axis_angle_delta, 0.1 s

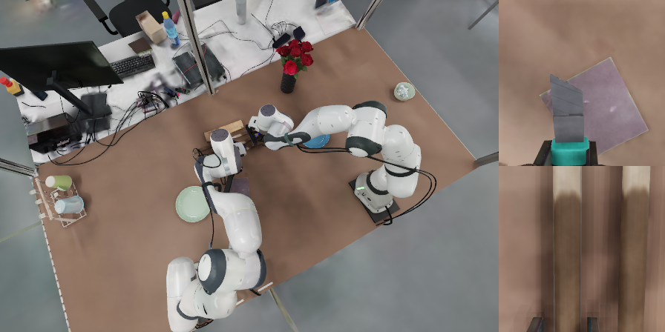R 517 -124 17, -1 2 -100, 100 -7 -1, 32. L 389 137 172, -18 0 -98, -76 -64 13, 26. Camera 56 210 1343, 26 -14 -96, -46 -89 0

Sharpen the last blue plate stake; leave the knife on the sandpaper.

right position: -0.3 0.0 2.1; rotation: 0.97 -0.12 -0.21 0.8; gripper: 3.2
left position: -2.2 -0.7 -2.9; rotation: 0.99 0.11 -0.09 5.5; gripper: 0.0
